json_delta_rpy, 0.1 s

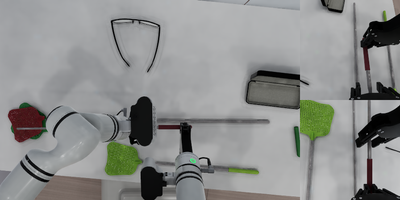R 336 -80 92, 42 -2 -91, 91 -1 42, 12. L 338 30 89, -14 -35 -93, -99 -1 15, 44. Camera 454 -5 860, -5 2 -100, 1 -100 -2

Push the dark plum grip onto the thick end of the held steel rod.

{"right": {"position": {"x": 0.2, "y": 1.7, "z": 0.6}, "rotation": {"roll": 0.4, "pitch": -0.1, "yaw": 0.2}, "grip": 0.00}, "left": {"grip": 0.74}}
